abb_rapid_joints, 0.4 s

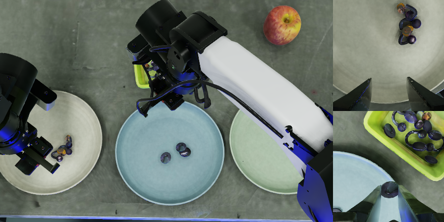R joints 41 123 107 -65 0 -4, 345 -9 74, 9 8 -99, 70 -72 0, 16. L joints -15 82 57 -63 -1 20, 227 244 76, -2 0 -100, -58 -81 1, 34. Camera 26 6 866, 34 0 -94, 3 -100 1
T_ROB_R: MoveAbsJ [41.4,122.9,106.6,-64.8,0.1,-3.5], vmax, fine, tool0;
T_ROB_R: g_MoveTo 15.9;
T_ROB_L: MoveAbsJ [-15.2,82.4,56.8,-63.5,-0.9,20.5], vmax, fine, tool0;
T_ROB_L: g_MoveTo 34.1;

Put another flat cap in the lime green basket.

T_ROB_R: MoveAbsJ [35.1,129.8,109.8,-57.1,-0.3,8.1], vmax, fine, tool0;
T_ROB_R: g_MoveTo 9.2;
T_ROB_L: g_MoveTo 33.8;
